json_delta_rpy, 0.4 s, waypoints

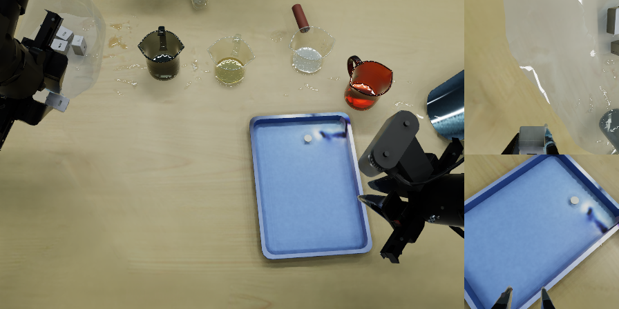R 224 -186 80, 34 54 -77, 80 -60 -7, 20. L 345 217 89, 21 -11 -97, 90 -37 24, 18. Camera 2 12 711, 40 -4 -92, 0 -100 4

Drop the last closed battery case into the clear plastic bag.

{"right": {"position": {"x": 11.0, "y": -10.5, "z": 16.3}, "rotation": {"roll": 0.8, "pitch": -5.0, "yaw": 2.1}, "grip": 0.23}, "left": {"position": {"x": 56.6, "y": 20.9, "z": 8.9}, "rotation": {"roll": 2.3, "pitch": -9.1, "yaw": 0.7}, "grip": 0.03}}
